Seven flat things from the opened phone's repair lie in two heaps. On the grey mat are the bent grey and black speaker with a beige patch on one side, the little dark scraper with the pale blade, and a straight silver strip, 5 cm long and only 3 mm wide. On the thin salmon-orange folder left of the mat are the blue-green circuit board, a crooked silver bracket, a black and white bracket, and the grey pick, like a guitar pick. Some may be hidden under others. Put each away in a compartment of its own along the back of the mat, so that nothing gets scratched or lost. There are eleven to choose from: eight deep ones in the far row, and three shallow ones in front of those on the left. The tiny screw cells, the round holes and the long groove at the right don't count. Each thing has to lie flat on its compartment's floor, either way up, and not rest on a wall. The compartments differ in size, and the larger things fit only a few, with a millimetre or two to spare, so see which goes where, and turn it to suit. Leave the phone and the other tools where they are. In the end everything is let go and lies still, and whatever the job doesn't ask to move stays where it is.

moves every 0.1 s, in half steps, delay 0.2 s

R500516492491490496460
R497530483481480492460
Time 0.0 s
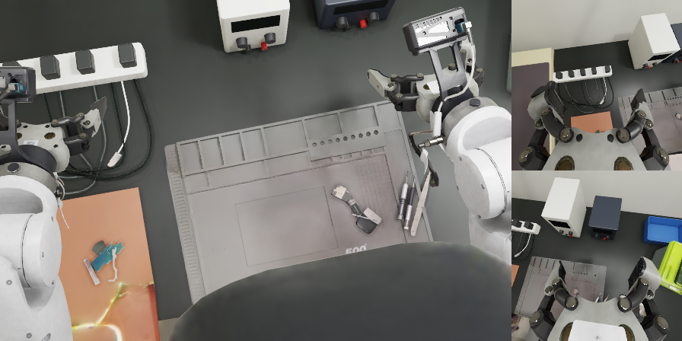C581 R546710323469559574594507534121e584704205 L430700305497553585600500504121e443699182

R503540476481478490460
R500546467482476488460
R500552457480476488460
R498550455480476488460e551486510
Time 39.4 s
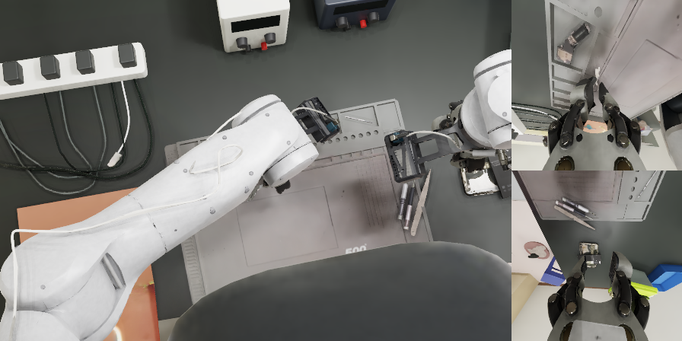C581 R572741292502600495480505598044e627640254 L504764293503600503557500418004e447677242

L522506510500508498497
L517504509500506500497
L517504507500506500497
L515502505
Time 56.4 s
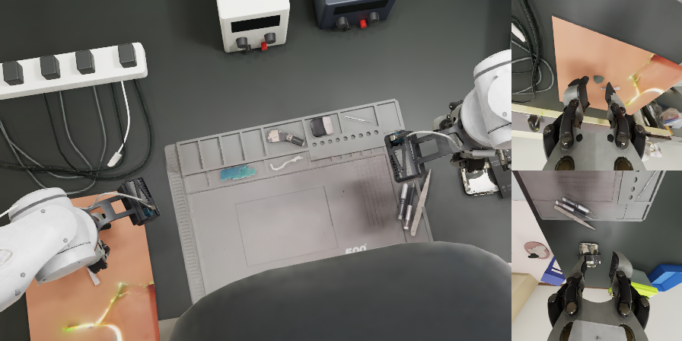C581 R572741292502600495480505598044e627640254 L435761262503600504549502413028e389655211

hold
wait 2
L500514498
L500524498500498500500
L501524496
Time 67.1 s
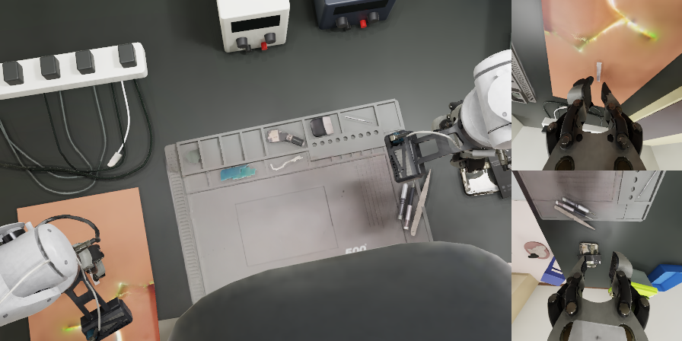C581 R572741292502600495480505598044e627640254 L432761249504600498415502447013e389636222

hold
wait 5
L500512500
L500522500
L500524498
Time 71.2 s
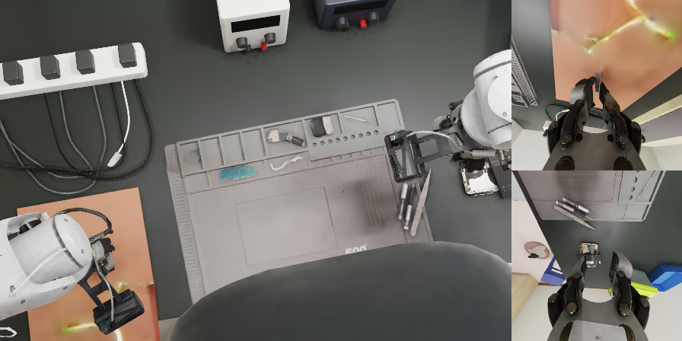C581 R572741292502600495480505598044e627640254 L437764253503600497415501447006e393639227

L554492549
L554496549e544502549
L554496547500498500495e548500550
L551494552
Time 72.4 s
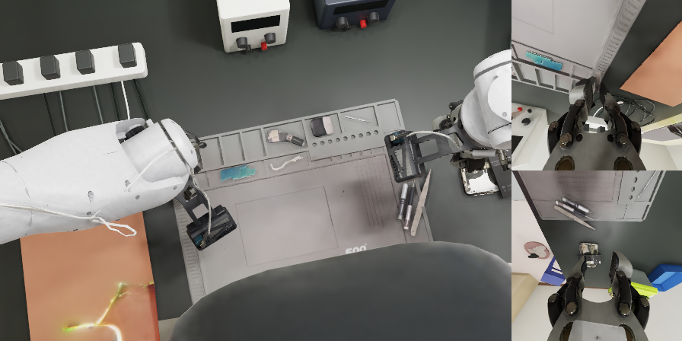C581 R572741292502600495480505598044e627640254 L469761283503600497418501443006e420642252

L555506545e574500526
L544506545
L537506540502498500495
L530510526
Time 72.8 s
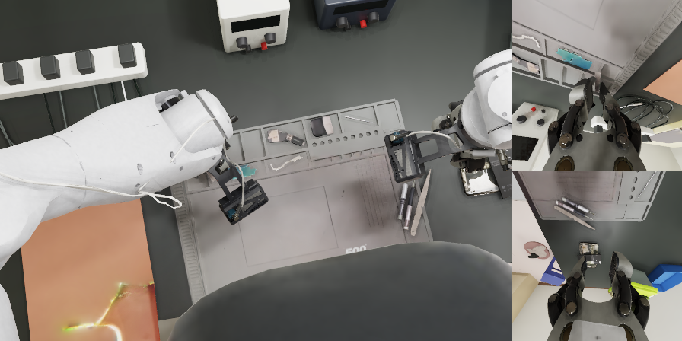C581 R572741292502600495480505598044e627640254 L481762293504600497419501441006e433644256

L518506512e537498507
L515508509e537496507
L510510514
L512510514
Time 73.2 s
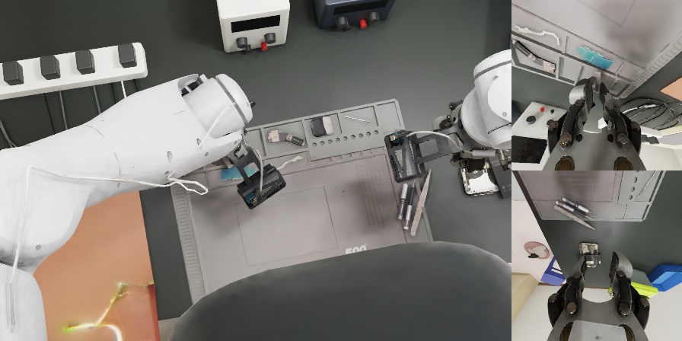C581 R572741292502600495480505598044e627640254 L486763298504600497420502440006e441645258

L511512506498498500495
L509512506
L507510505e528504501
L507510503e528502501
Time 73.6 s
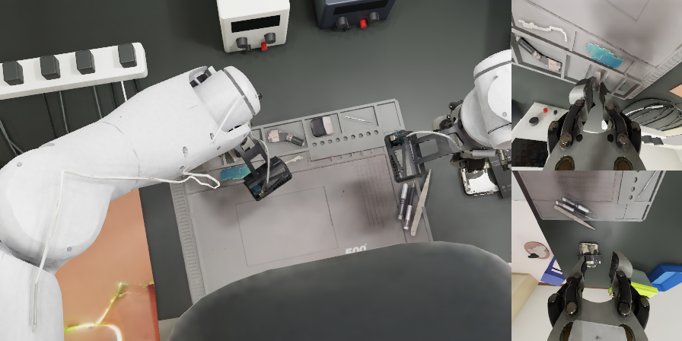C581 R572741292502600495480505598044e627640254 L489764300504600498420502440006e446647258

L507508507
L505504507
L502504498
L499504496
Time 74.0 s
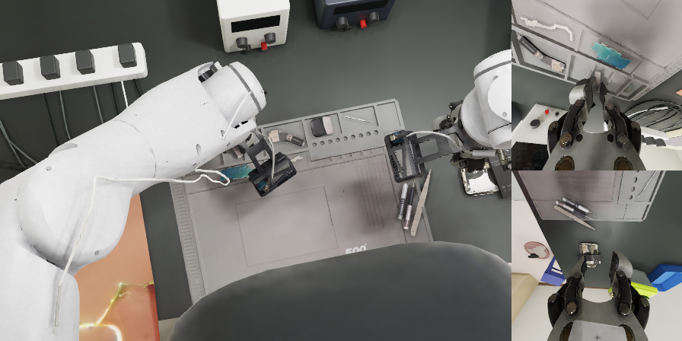C581 R572741292502600495480505598044e627640254 L490766302504600497420502440006e451648258

L499504496
L499502496
L498502498
hold
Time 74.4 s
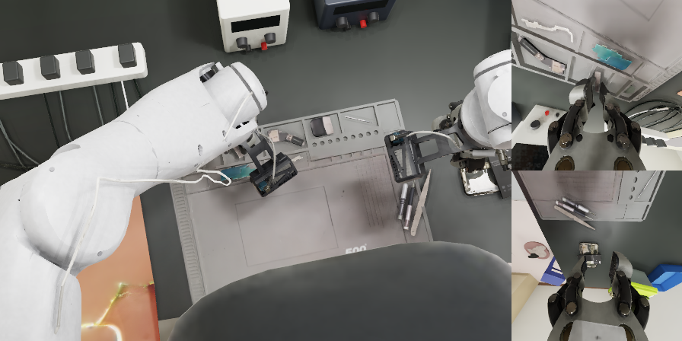C581 R572741292502600495480505598044e627640254 L491766302504600497420502440006e451648258

L499502496
L497502493
L497508495
L498512500
L500508500
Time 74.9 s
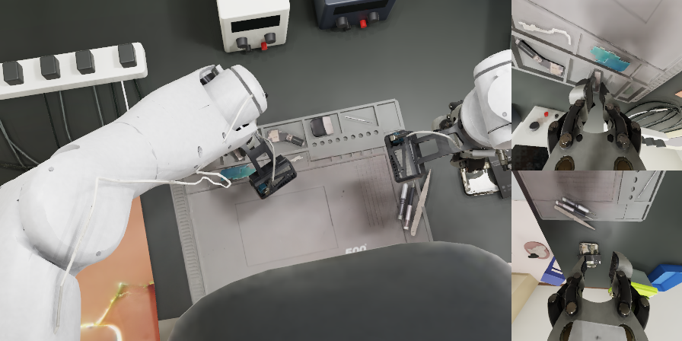C581 R572741292502600495480505598044e627640254 L490767301504600497420501440006e451648258

hold
hold
hold
hold
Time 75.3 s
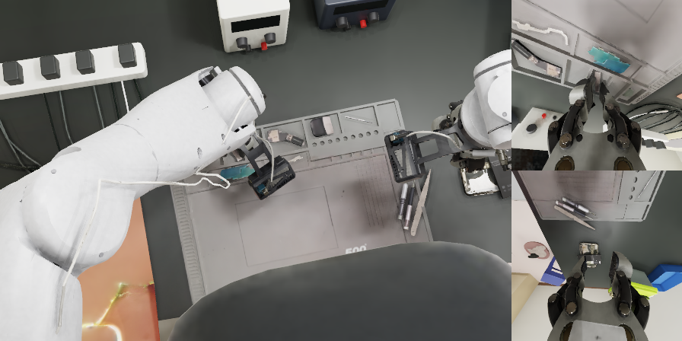C581 R572741292502600495480505598044e627640254 L490768301504600497420501440006e451649258

L502500500500498500514
L500500500500498500505
L500498500
hold
L498478500
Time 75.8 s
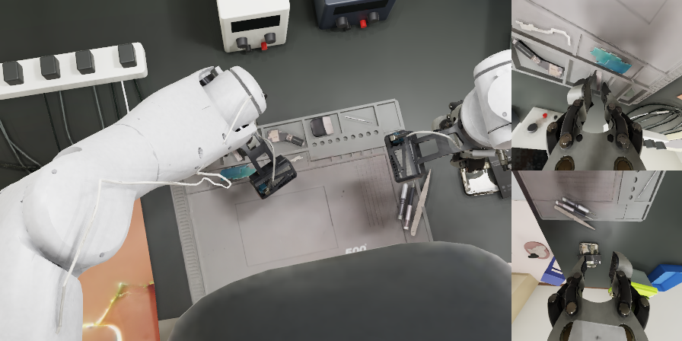C581 R572741292502600495480505598044e627640254 L490768301504600497420502439013e452649258

L500458500
L501466506e496464509
L501486506e503482505
L496498501
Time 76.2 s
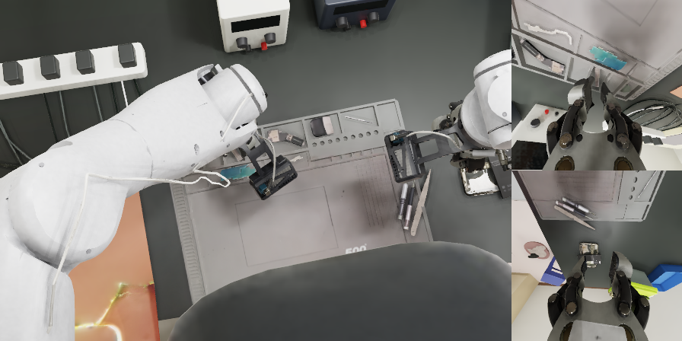C581 R572741292502600495480505598044e627640254 L490764301504600497421501439011e450646259

hold
hold
hold
hold
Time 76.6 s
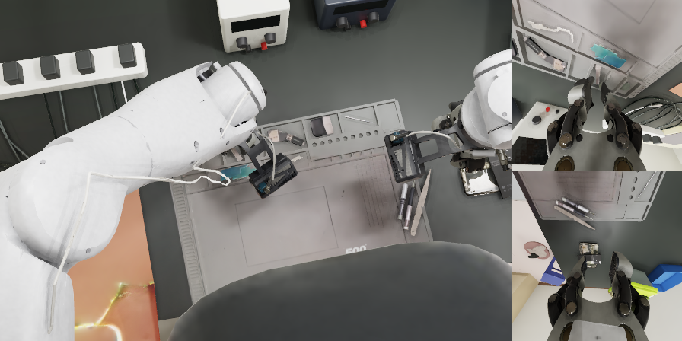C581 R572741292502600495480505598044e627640254 L490763301504600497421501439011e450644259

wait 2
L468464496500500500535
L435430490500500500535
L420412495502500500522
L422410491502500500505
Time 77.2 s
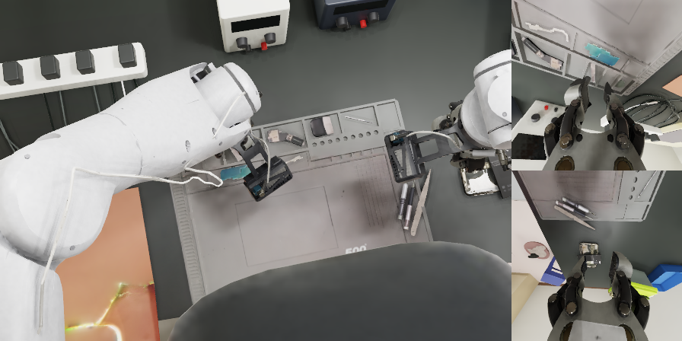C581 R572741292502600495480505598044e627640254 L488761299504600496420500440022e448641260

L423412489
L418412493
L418412491e449410466
L419412489e455412461
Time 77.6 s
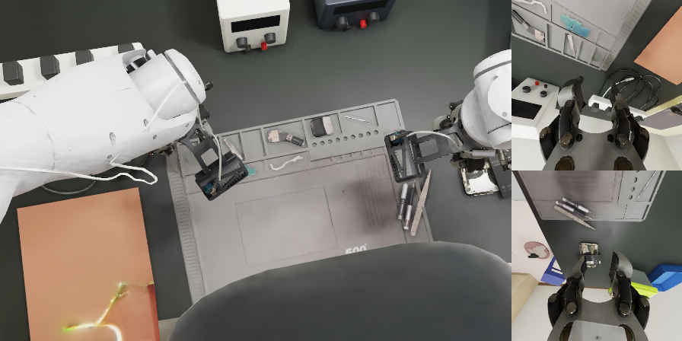C581 R572741292502600495480505598044e627640254 L472743298503600497420501440044e432623258

L416412490
L418414491
L452448495
L484484501
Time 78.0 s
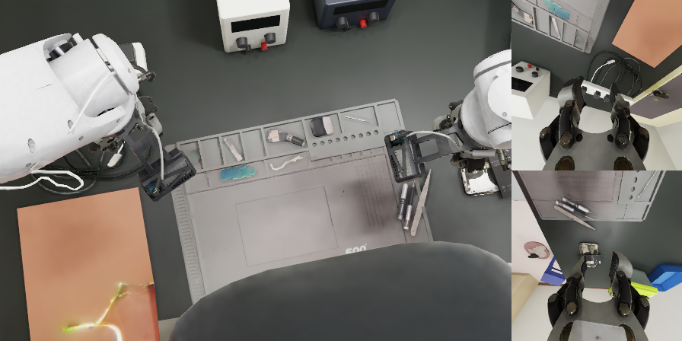C581 R572741292502600495480505598044e627640254 L454723295503600497420501440044e421605249

L499502496
hold
hold
hold
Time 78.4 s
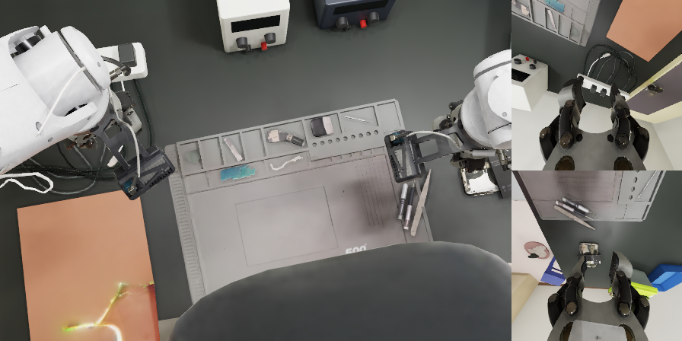C581 R572741292502600495480505598044e627640254 L450719295503600498420501440044e417601246

hold
hold
hold
hold
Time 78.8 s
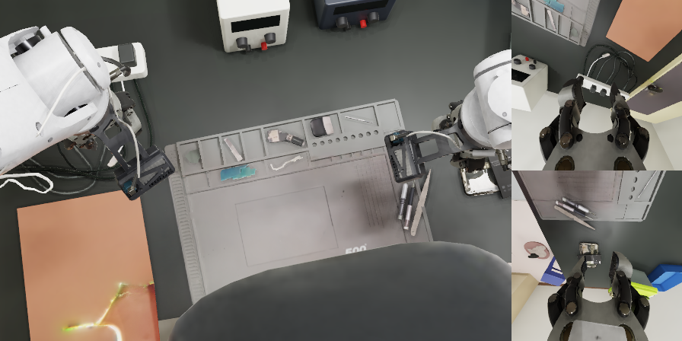C581 R572741292502600495480505598044e627640254 L450719295503600498420501440044e417601246

hold
hold
hold
hold
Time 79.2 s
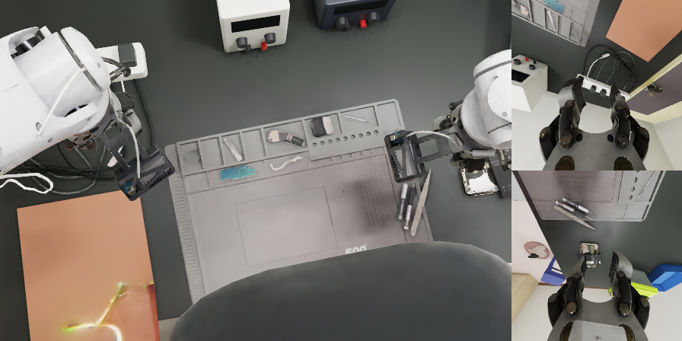C581 R572741292502600495480505598044e627640254 L450719295503600498420501440044e417601246

hold
hold
hold
hold
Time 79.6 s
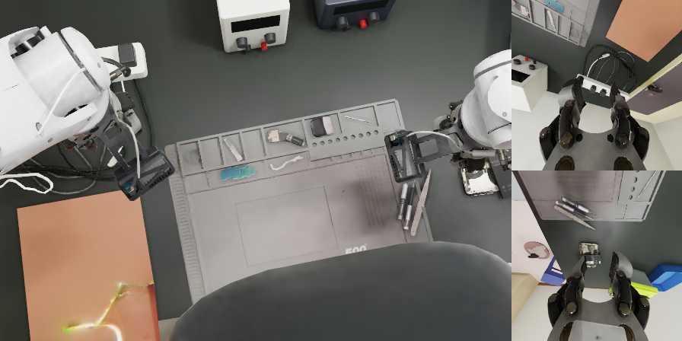C581 R572741292502600495480505598044e627640254 L450719295503600498420501440044e417601246

done
